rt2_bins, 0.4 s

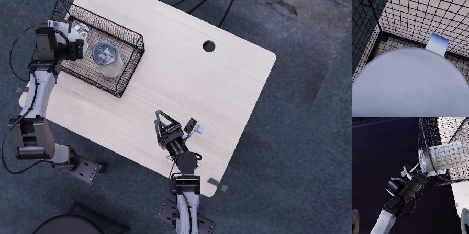R 259 -7 225, 54 84 -6, -15 3 -99, 98. L 381 405 130, 63 16 -76, 31 -95 6, 81. Camera 108 -142 1496, 14 7 -99, 44 -90 0

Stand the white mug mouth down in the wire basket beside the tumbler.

0 128 128 128 128 128 128 0 130 130 107 131 126 128 96
